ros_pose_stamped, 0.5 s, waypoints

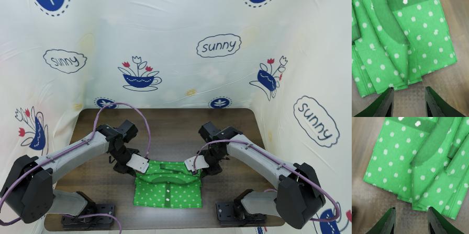R 135 -141 116, -24 35 -90, 93 36 -10, 31. L 148 124 108, -26 -34 -90, -91 39 11, 31. Camera -97 -17 880, 55 -3 -83, -2 -100 3
right_pose: {position: {x: 0.1354, y: -0.1413, z: 0.1160}, orientation: {x: -0.559, y: -0.800, z: -0.079, w: 0.205}}
right_gripper: {position: 0.0309}
left_pose: {position: {x: 0.1477, y: 0.1236, z: 0.1078}, orientation: {x: 0.546, y: -0.808, z: 0.072, w: 0.208}}
left_gripper: {position: 0.0311}

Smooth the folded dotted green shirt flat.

right_pose: {position: {x: 0.1266, y: -0.1246, z: 0.1103}, orientation: {x: -0.544, y: -0.816, z: -0.076, w: 0.181}}
right_gripper: {position: 0.0314}
left_pose: {position: {x: 0.1392, y: 0.1057, z: 0.1004}, orientation: {x: 0.518, y: -0.833, z: 0.069, w: 0.181}}
left_gripper: {position: 0.0316}
